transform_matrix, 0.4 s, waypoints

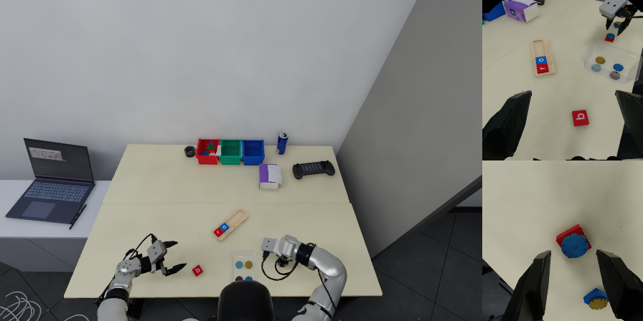R 280 -157 43, 3 0 -100, 92 -40 3, 44. L 269 226 164, 43 -80 -42, -88 -48 2, 83. Camera -48 17 1029, 65 -2 -76, -3 -100 0
right matrix: 0.397 0.917 0.030 0.280 0.918 -0.397 -0.003 -0.157 0.009 0.028 -1.000 0.043; gripper: 0.044
left matrix: 0.220 -0.876 0.429 0.269 -0.359 -0.481 -0.800 0.226 0.907 0.022 -0.420 0.164; gripper: 0.083

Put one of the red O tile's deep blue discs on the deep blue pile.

right matrix: 0.411 0.911 0.030 0.280 0.912 -0.411 -0.005 -0.162 0.008 0.029 -1.000 0.029; gripper: 0.045
left matrix: 0.220 -0.876 0.429 0.269 -0.359 -0.481 -0.799 0.226 0.907 0.021 -0.421 0.164; gripper: 0.084
